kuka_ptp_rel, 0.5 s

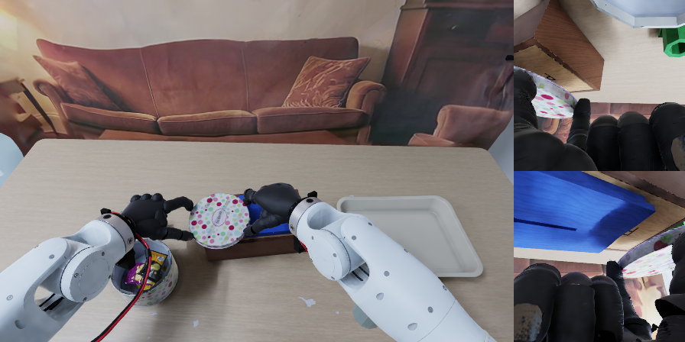R joints -75 -62 52 -100 -54 7 20, 472 -10 126, -3 74 -67, -100 -5 -1, 60, tips -10 -112 197, -6 -187 201, -6 -136 119, 4 -134 105, 26 -135 103. L joints 88 -45 -65 -107 43 10 -15, 463 150 121, 5 -74 -68, 100 8 0, 58, tips -1 118 198, 7 191 197, -1 143 106, 14 142 90, 39 133 86. Camera 89 -14 686, 69 0 -73, -1 -100 -1

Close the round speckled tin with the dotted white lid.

R: PTP_REL {A1 -1.40, A2 -6.52, A3 -5.98, A4 -1.70, A5 -7.04, A6 8.37, A7 1.22}
R: GRIP(59.3)
L: PTP_REL {A1 10.20, A2 9.21, A3 -8.46, A4 -0.42, A5 -6.27, A6 -7.38, A7 6.69}
L: GRIP(59.9)
